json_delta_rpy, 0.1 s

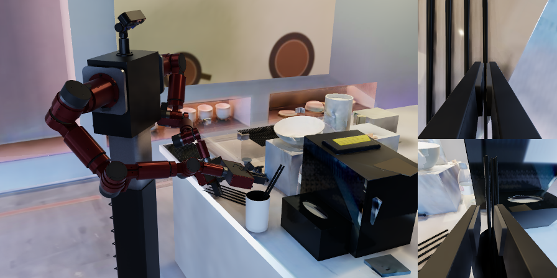R 645 -164 194, 78 55 -31, 58 -82 0, 16. L 422 5 17, 41 -14 -90, -31 -95 0, 3. Camera 990 -1675 915, -32 88 -34, 94 34 0

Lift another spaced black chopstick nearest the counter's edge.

{"left": {"grip": 0.00}}
